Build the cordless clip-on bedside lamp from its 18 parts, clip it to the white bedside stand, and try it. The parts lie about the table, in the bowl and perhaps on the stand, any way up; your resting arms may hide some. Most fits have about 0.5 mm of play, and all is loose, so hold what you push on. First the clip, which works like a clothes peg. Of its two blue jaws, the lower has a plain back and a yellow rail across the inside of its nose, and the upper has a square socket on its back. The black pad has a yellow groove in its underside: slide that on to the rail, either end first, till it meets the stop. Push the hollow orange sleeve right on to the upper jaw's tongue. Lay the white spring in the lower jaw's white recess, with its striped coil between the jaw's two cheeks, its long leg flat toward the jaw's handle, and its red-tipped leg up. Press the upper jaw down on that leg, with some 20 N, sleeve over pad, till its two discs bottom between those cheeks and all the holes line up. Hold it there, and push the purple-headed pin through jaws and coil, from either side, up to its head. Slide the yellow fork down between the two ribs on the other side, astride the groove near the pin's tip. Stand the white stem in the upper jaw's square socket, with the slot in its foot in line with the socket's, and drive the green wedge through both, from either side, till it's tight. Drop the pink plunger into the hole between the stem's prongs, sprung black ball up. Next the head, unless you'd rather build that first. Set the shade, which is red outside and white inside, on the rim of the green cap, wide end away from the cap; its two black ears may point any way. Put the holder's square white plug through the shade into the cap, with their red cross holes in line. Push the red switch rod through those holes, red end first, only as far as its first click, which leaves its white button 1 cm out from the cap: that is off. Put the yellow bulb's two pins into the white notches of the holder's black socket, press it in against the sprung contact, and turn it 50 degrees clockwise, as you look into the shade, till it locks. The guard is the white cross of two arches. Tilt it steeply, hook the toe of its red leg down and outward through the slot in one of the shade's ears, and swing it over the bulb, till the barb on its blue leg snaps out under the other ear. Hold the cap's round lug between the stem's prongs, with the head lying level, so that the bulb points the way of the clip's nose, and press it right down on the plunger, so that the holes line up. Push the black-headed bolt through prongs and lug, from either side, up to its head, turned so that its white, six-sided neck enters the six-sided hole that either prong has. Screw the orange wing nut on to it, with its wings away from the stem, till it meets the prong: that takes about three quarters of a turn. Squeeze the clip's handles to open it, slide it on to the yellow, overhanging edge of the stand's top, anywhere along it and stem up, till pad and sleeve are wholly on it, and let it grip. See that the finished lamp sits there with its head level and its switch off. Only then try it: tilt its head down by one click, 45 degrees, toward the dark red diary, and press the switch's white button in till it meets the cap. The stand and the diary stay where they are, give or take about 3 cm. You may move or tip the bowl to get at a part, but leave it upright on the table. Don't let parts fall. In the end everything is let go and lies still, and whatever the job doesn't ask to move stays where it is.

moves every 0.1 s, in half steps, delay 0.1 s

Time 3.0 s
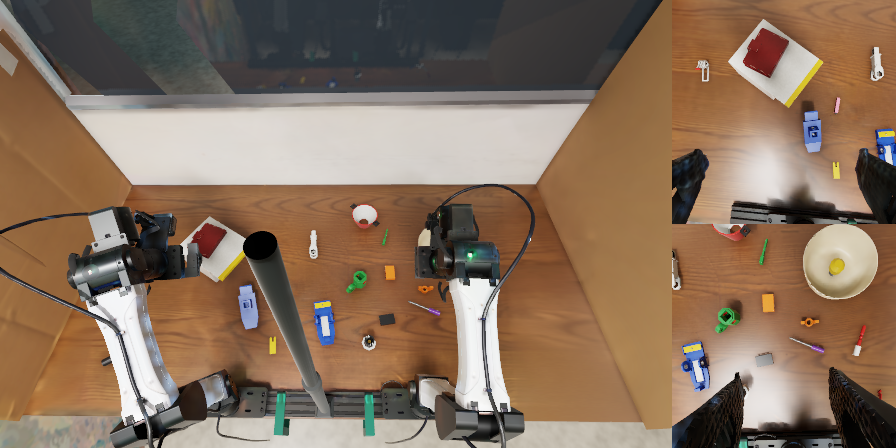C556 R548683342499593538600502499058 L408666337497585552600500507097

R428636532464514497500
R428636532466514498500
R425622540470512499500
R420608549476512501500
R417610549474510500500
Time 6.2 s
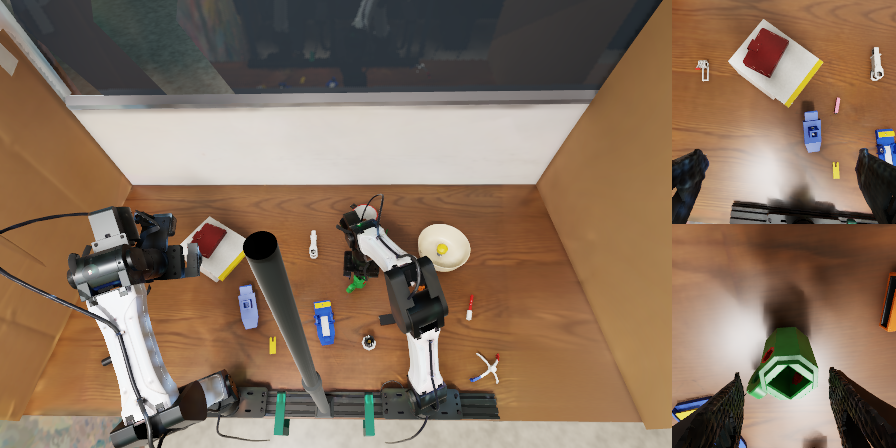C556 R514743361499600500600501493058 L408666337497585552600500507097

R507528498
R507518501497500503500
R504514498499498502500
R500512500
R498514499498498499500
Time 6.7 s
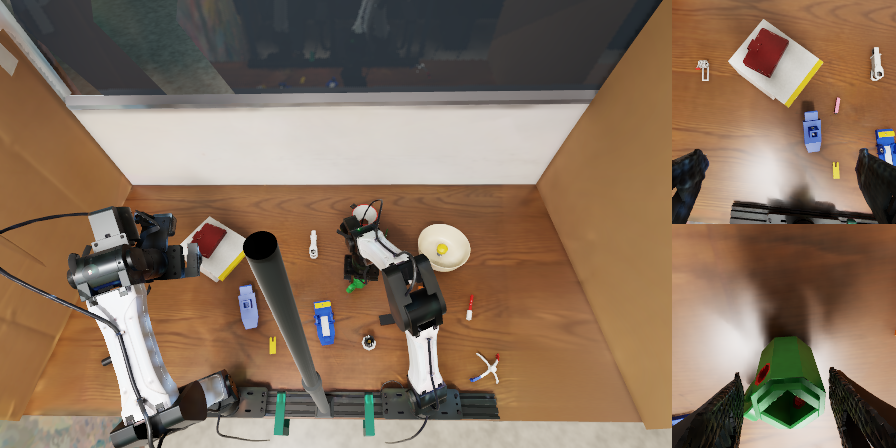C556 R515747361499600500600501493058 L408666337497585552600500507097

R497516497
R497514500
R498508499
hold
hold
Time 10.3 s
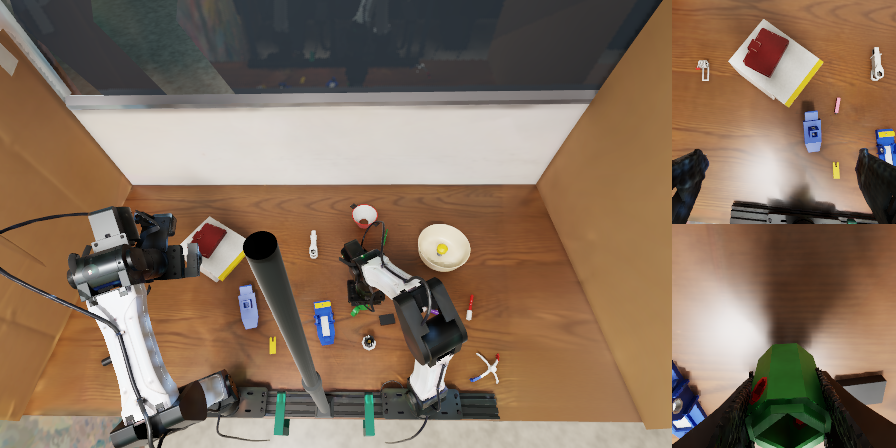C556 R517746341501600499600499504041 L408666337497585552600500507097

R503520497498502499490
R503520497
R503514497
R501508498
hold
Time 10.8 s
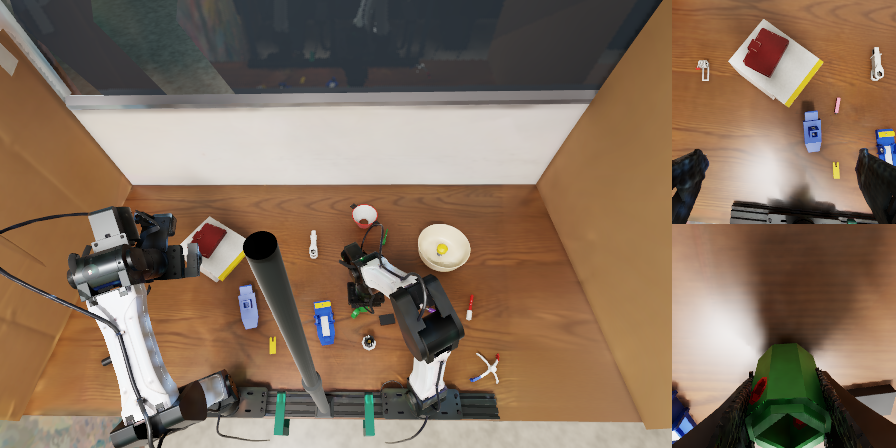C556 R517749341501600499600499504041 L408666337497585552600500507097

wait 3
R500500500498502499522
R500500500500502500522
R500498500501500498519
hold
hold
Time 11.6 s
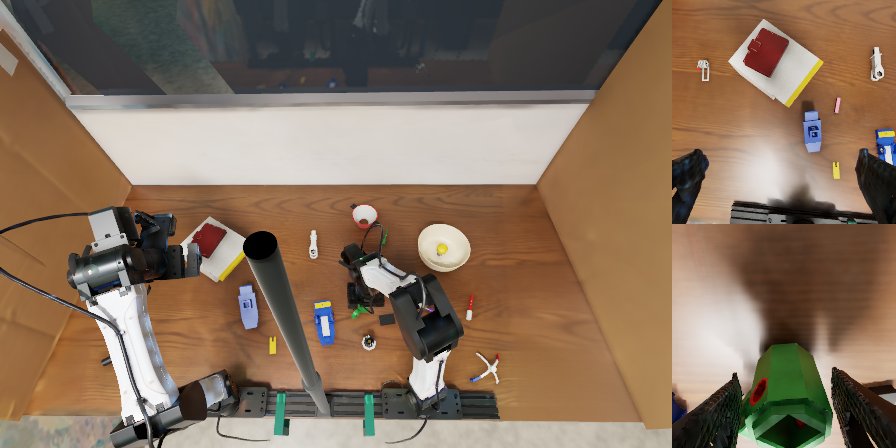C556 R517750341502600499600498504061 L408666337497585552600500507097

hold
R493448515506500505500
R485396529514500508500
R472372534517498511500
R462368541522498515500
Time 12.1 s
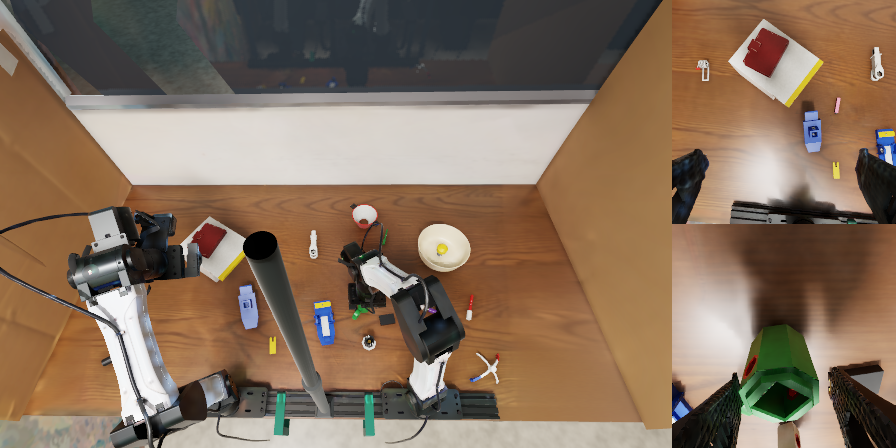C556 R517741341502600498600498504061 L408666337497585552600500507097

R439404512511494512518
R416432489504492508518
R379454475504490511509
R357470470503492512500
R364502471501494511500
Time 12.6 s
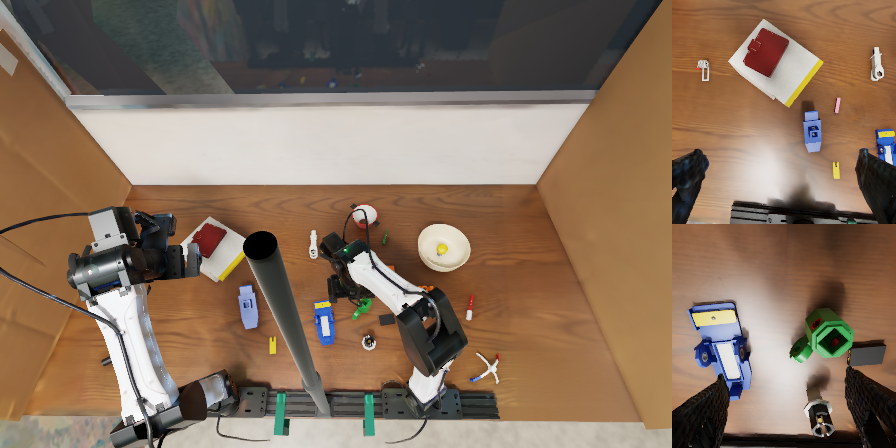C556 R500729338499600502599500513079 L408666337497585552600500507097

R381524476500498510500
R431554478499502502500
R468570479497504495500
R495552483497504495500
R511534486495504493500
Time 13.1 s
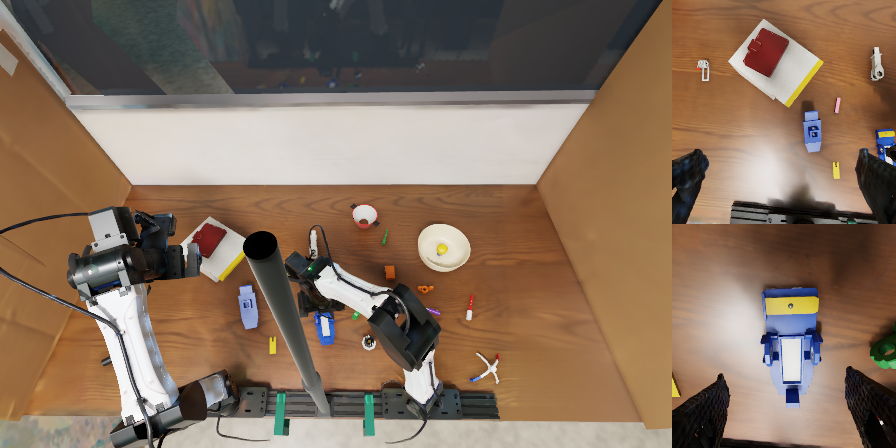C556 R486739331500600500599500516079 L408666337497585552600500507097

R507512498
R502504501
R502504501
R502504501
R502504501
R503504500
R503504500
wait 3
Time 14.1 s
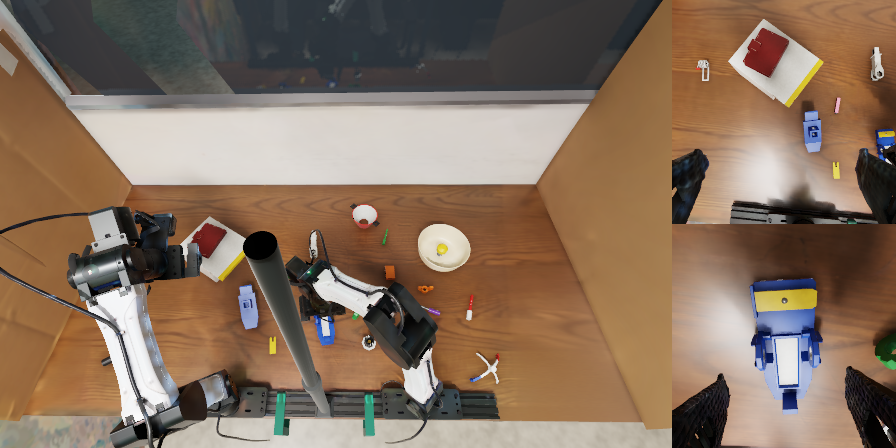C556 R486741331501600500599499515079 L408666337497585552600500507097

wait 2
R503520505499502502500
R508538509
R509536505496502502500
R512532502
R503526503
R501528498
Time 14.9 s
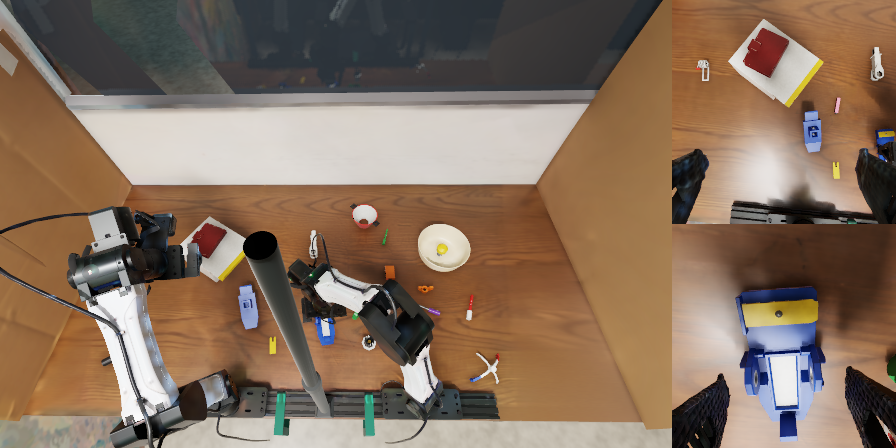C556 R487748332500600501599500514079 L408666337497585552600500507097

R501526496
R501518496
R498514496
R497512495497498500500
R495514493
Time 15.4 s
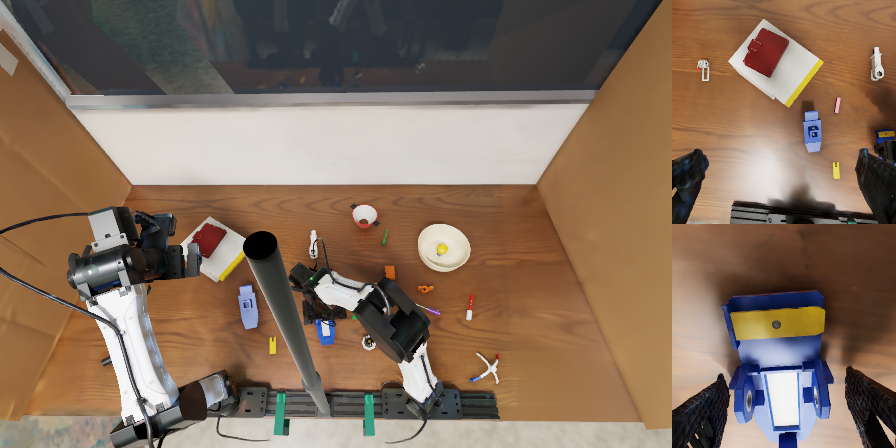C556 R487752332500600500599500514079 L408666337497585552600500507097

R493516492500498500500
R493512492
R496506492
R497502495
R497502495
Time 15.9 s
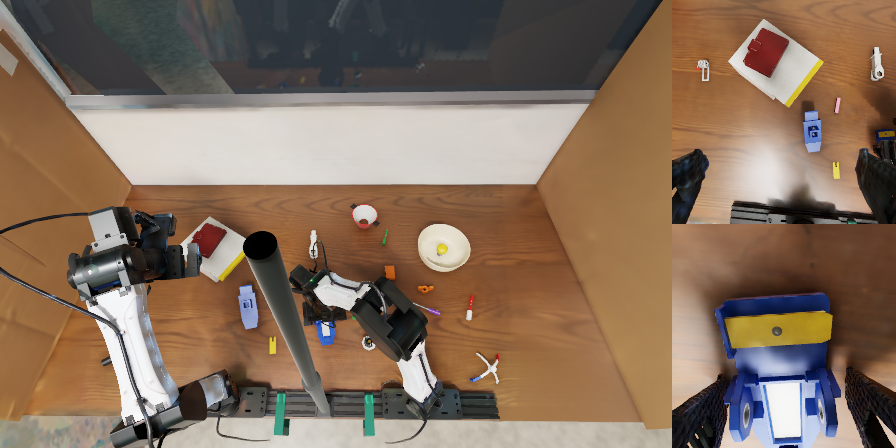C556 R487754332500600500599500514079 L408666337497585552600500507097

R497504495
R497502495
R497504495
R497504495
R497504495
R497504495498498499460
R497502495498498499460
R502504494500500497460
R501504496500500497460
R502504494500500497460
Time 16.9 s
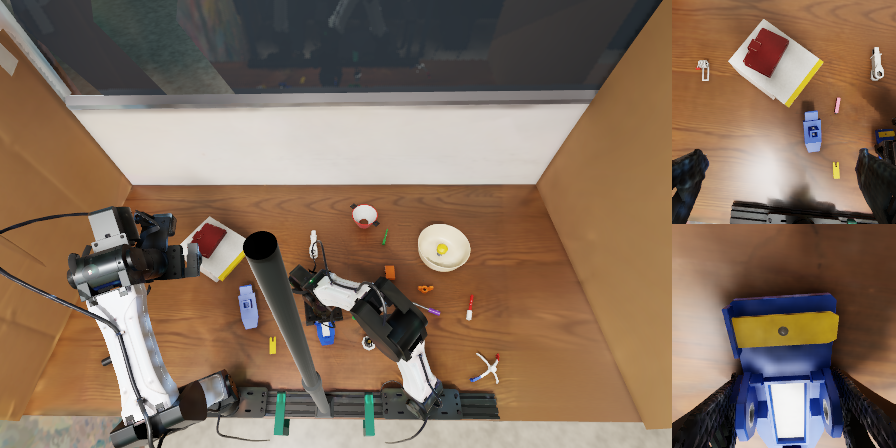C556 R486754332499600500599501514062 L408666337497585552600500507097

R502504494
R502502494
R504504495
R502504494
R502504494
R502502494
R502504494
R502504494
R488454508503500505490
R473404524511500512490
R474390538512500514490
R471384561517502521490
R483416579515498517490
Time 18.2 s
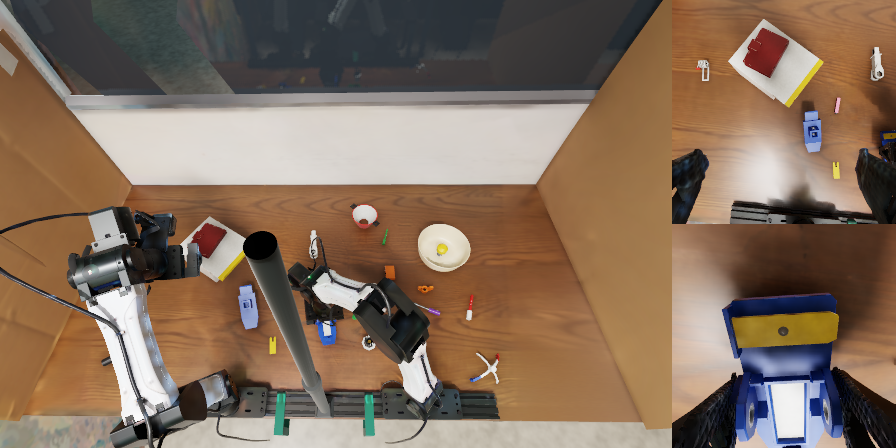C556 R486746333500600500599500514062 L408666337497585552600500507097

R501450588507494511490
R510468616507488508490
R515482638505482507490
R519484643505478507490
R519478643507476508490
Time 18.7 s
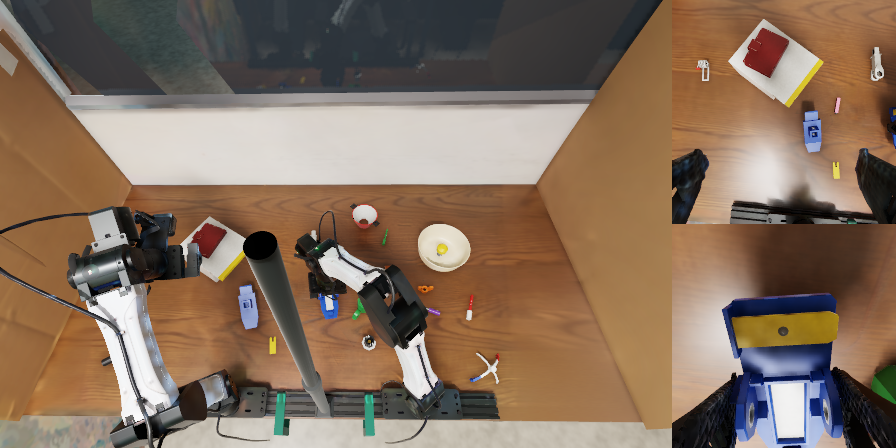C556 R491744354500600500599500514062 L408666337497585552600500507097

R509478613508476509490
R502482587509480508490
R491508537503482503490
R482536503500486497490
R485526496498490499490
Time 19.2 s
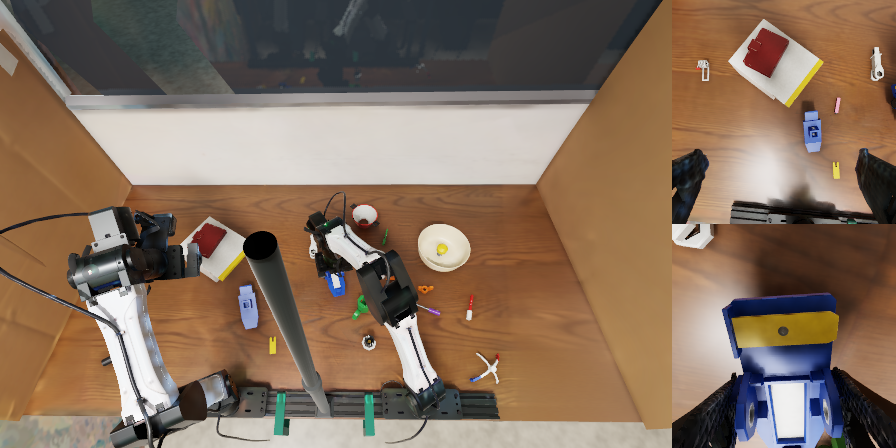C556 R494747366500600500598500522062 L408666337497585552600500507097

R488510498500492500490
R493496502502494501490
R495492503503494503490
R495492503503496503490
R495492503
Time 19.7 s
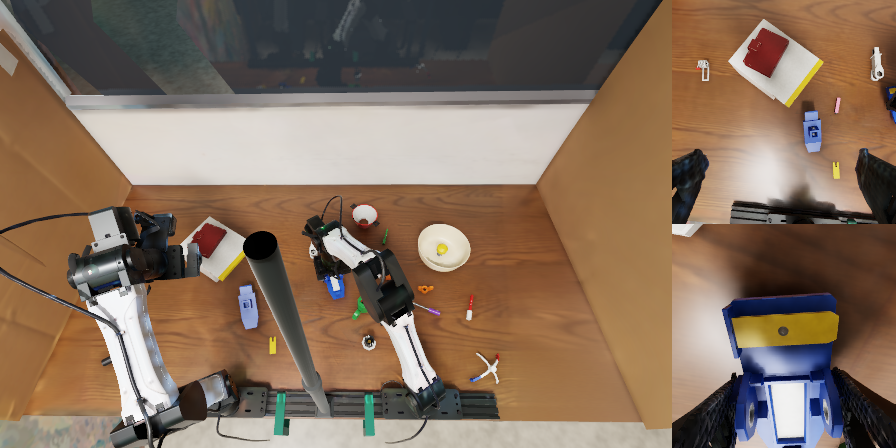C556 R493751366502600499597498524062 L408666337497585552600500507097

R496492502
R496492502
R496492502
R497492500
R497492500
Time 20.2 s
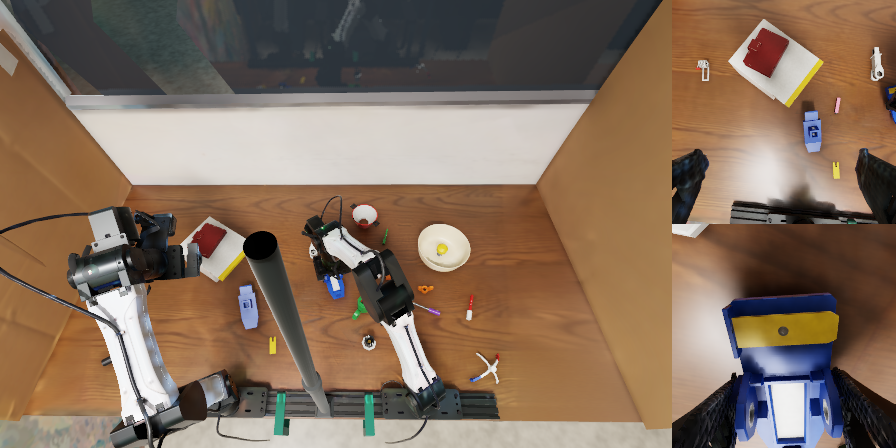C556 R493751366502600500597498526062 L408666337497585552600500507097

R497492500
R499492502
R499492502
R499492502
R497492503
R497492503
R497492503
R497492503
R499494502
R499496502
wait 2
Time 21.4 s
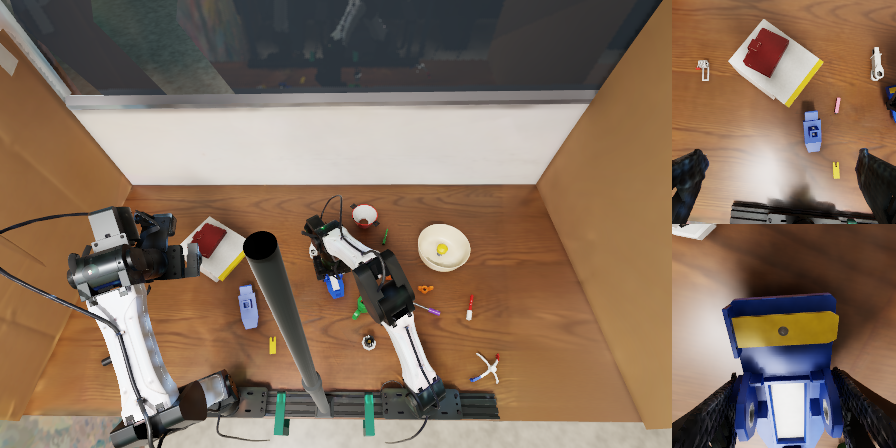C556 R493750366501600500597499526062 L408666337497585552600500507097

hold
R502508501
R502514501
R504520501499500502490
R507520495
R507522495
R504526495
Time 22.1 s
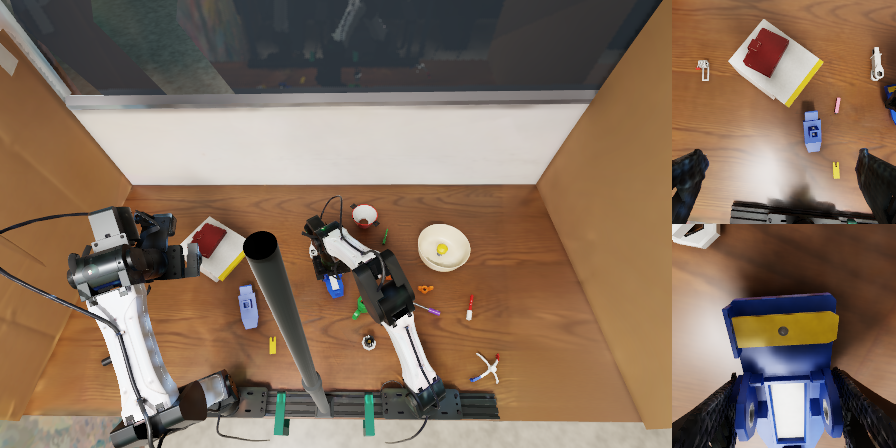C556 R492751367500600502597499526062 L408666337497585552600500507097

R505530494
R506532492493500499490
R508528491493500499490
R506526492493500499490
R508526491493500497490
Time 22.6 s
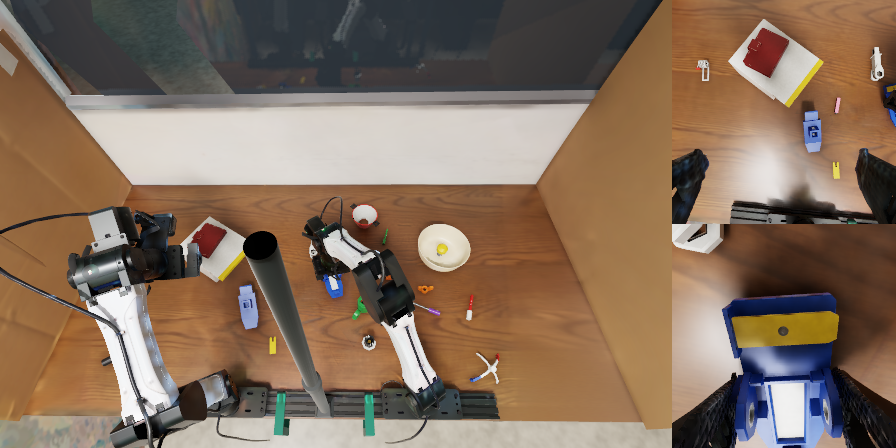C556 R491752367499600503597501526062 L408666337497585552600500507097

R508526491493500497490
R509526492493500497490
R509524492493500497490
R509524492493500497490
R509524492494500498490
R508520493
R507512495
R504506501
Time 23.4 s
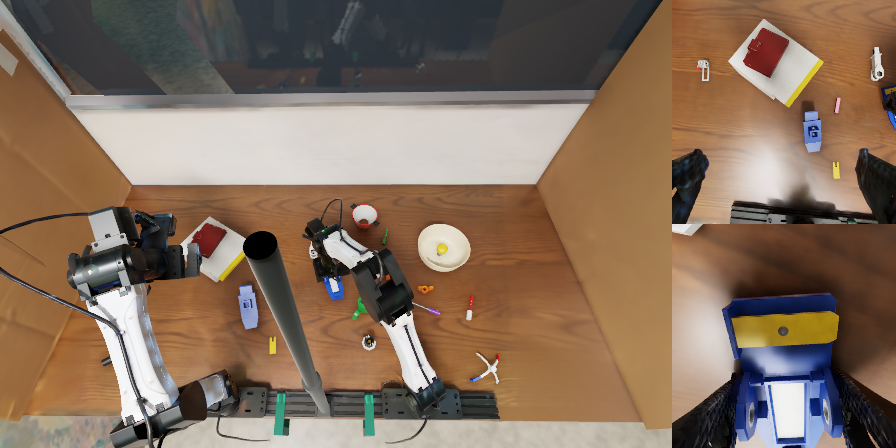C556 R492754366499600500597501526062 L408666337497585552600500507097

R503506500
R503506500
R503506500
R503504500
R503504500498500499522 L512528527497512497500
R503504500498500499522 L525556556492524494500
R493450512505500504519 L537582591495536491500
R481394523514498508500 L549590608496544489500
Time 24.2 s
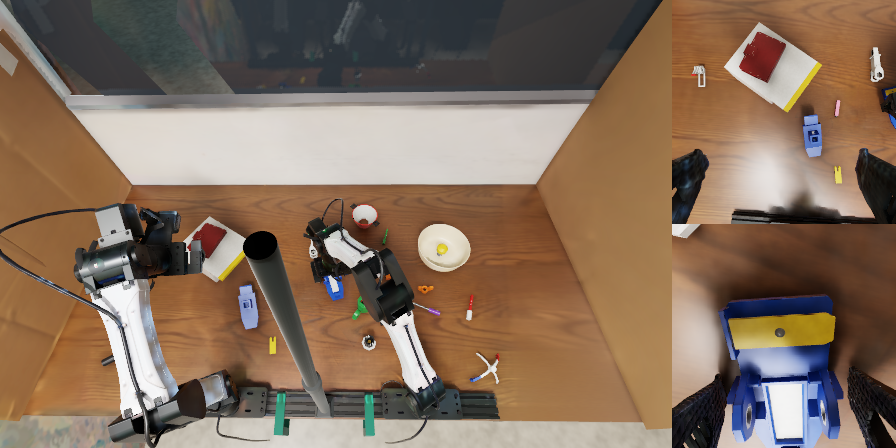C556 R492754366499600500597501526083 L409671346501586552600499500097

R482374526515500510500 L562592608502548488460
R477360535521502512500 L569592602503552487460
R504386521516516513500 L580598589503554487460
R529418505510528510500 L586602584503554487460
R573432489504558511464 L596608572506554487462
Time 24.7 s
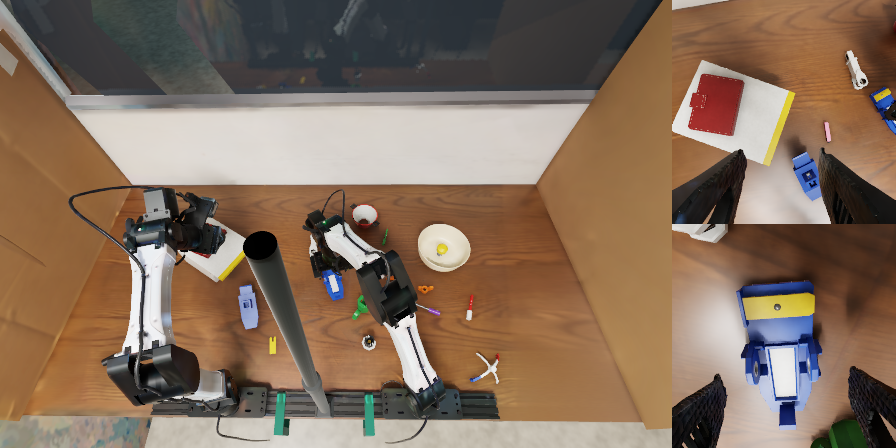C556 R495743366499600499598501522083 L420690369521583552595495469027

R602438472497580510464 L599610562506554487482
R613434462496600515483 L606616544504554485500
R609430460500608516500 L609616534505556484500
R601438445497612516500 L614618517505556484500
R591446437497614516500 L616620506507556485500
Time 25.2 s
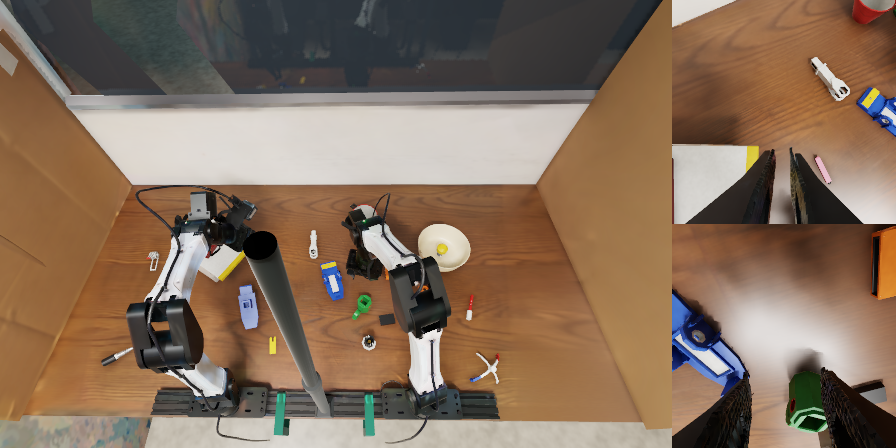C556 R521738356494600493593503463048 L439713382543577547580492440009

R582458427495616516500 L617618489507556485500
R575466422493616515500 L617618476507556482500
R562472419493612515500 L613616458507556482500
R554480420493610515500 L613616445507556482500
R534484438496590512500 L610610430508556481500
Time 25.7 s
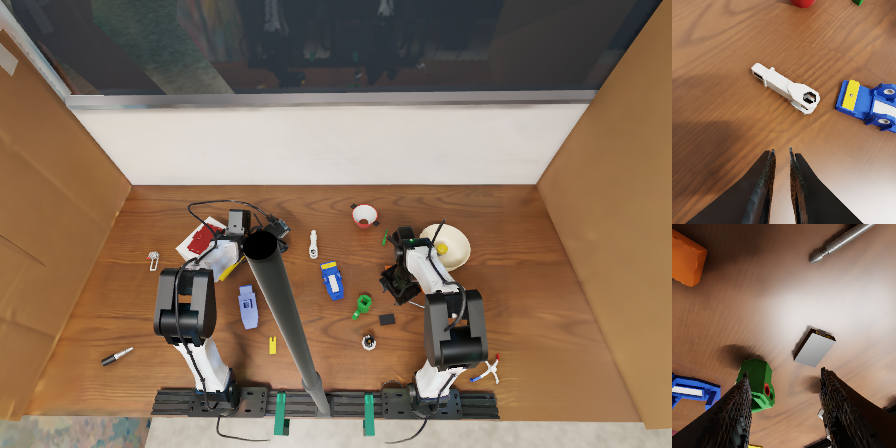C556 R540736337482598493544501410048 L460736382563569536555493417009

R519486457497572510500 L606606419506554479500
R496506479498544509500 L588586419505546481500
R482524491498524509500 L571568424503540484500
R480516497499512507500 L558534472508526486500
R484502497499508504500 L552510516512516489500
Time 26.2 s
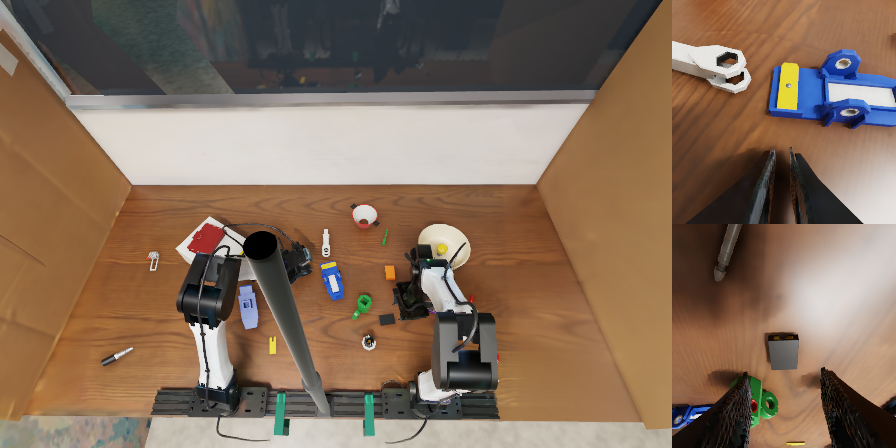C556 R542741331476597494516498401048 L476753372576561522531496405009

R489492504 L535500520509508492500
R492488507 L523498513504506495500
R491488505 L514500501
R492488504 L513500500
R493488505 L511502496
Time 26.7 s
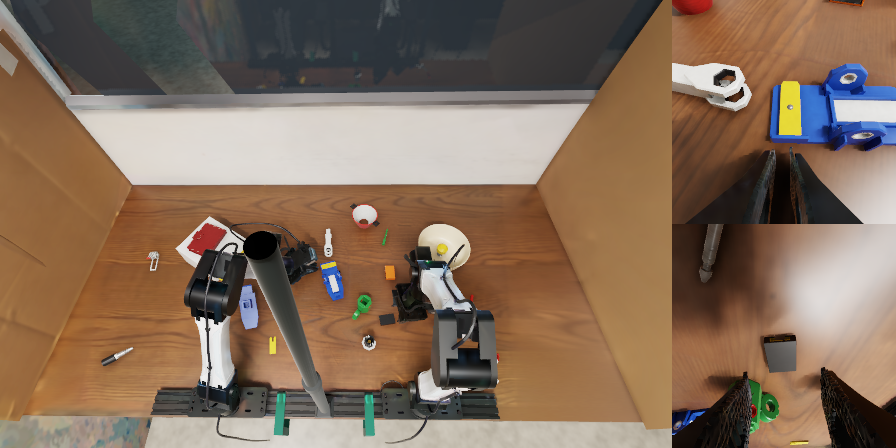C556 R541741330475597494514498401048 L479752375578559523528500404009

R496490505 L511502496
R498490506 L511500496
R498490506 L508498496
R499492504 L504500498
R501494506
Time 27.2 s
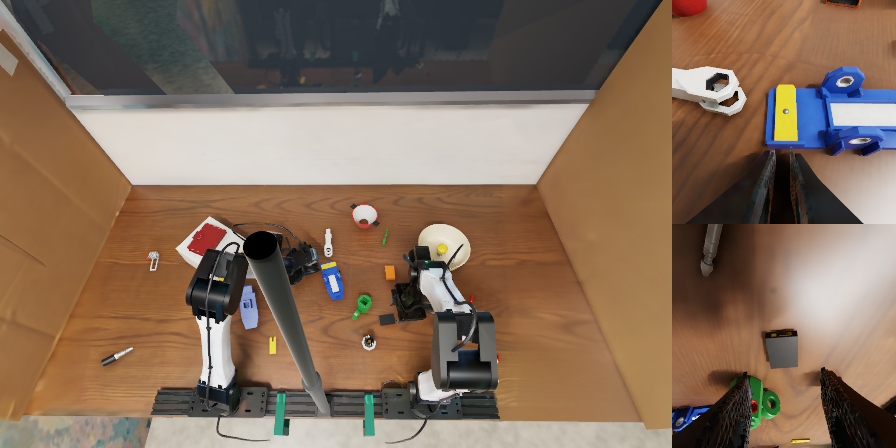C556 R540740331475597495513499401048 L481753374579558521527499404009

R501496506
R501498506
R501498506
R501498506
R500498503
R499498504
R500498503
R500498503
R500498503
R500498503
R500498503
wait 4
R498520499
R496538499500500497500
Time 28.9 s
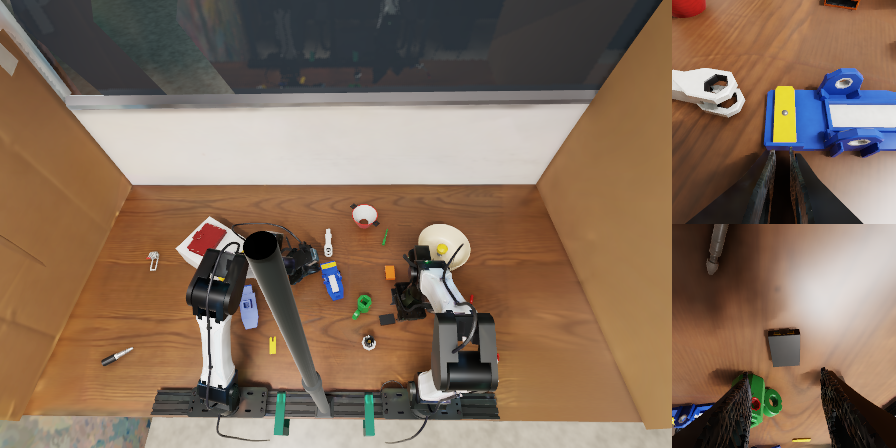C556 R540740332475597497513500401048 L481753374579558521527499404009

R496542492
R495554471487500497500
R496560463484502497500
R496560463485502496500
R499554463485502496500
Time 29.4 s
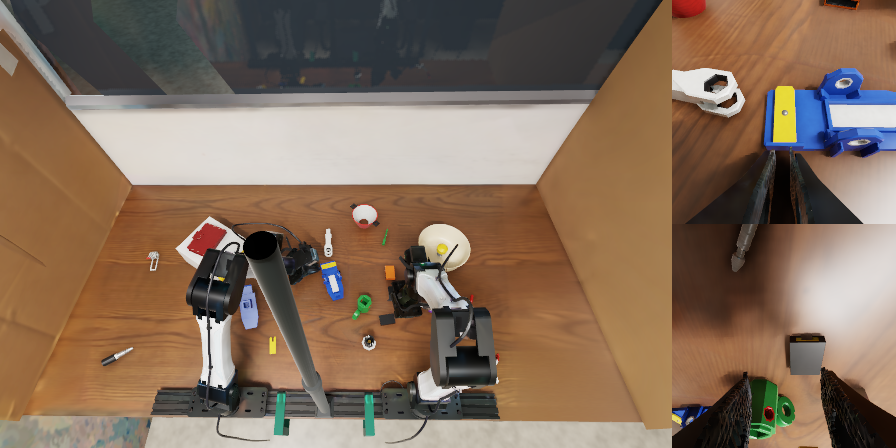C556 R538745335475597502515506401048 L481753374579558521527499404009

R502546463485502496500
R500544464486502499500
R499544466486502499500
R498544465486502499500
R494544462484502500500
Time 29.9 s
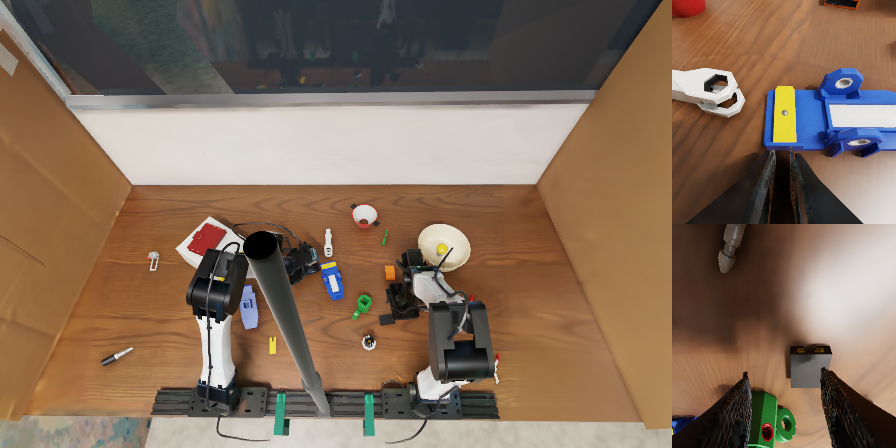C556 R537748335475597502515506401048 L481753374579558521527499404009

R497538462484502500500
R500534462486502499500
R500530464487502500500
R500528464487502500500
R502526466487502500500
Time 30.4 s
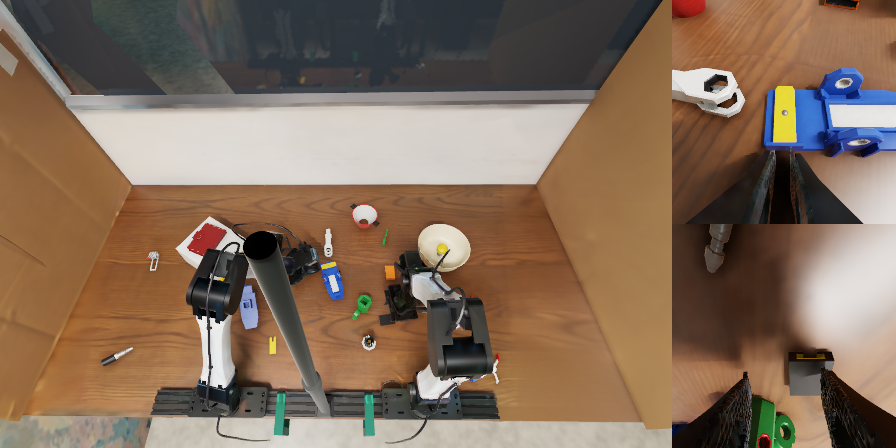C556 R537750335475597501515505401048 L481753374579558521527499404009

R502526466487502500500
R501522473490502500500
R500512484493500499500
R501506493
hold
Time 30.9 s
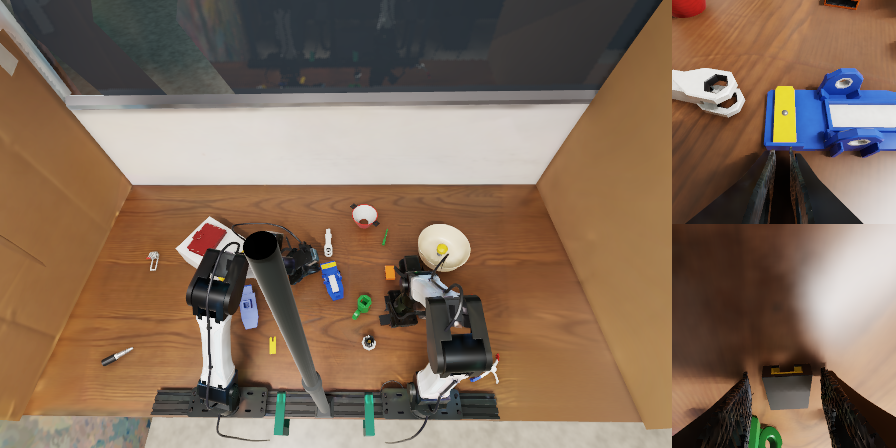C556 R537753331475597496514500401048 L481753374579558521527499404009

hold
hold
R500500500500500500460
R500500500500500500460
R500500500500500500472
